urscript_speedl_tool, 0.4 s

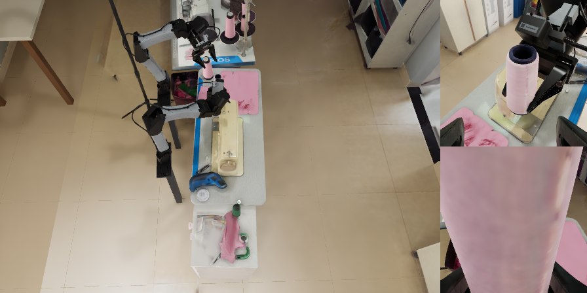R -20 1376 1049, 6 26 96, 100 3 -7, 47. L -61 1282 1133, 54 40 -74, -81 2 -58, 70. Camera 1647, -1 89 45, 100 1 0

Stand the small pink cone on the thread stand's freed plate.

speedl(in_tool([0.001, 0.000, 0.000, 0.00, 0.00, 0.00]), a=5) # right
rq_move(250) # right
speedl(in_tool([0.011, -0.003, 0.005, -0.05, 0.01, 0.03]), a=5) # left
rq_move(77) # left
